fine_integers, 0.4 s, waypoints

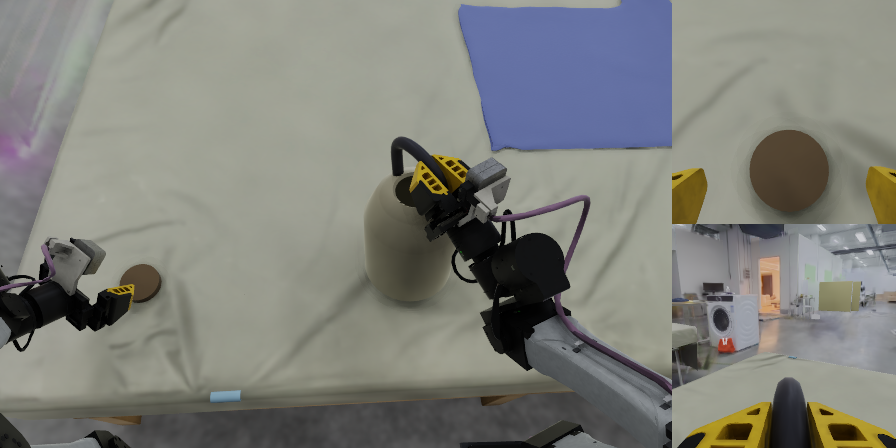R 363 -132 316, 84 49 24, 50 -87 0, 18. L 301 372 95, 64 -47 -61, -60 -80 -1, 82. Camera 5 13 822, 47 -3 -88, -2 -100 2
36345,-13181,31645,-16649,-4484,-21207,1795,30145,37201,9544,24600,-8225,12210,8230

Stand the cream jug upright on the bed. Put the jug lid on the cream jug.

36188,-13717,29533,-17309,-4598,-20734,0,29317,37298,7513,24348,-7856,12417,8262
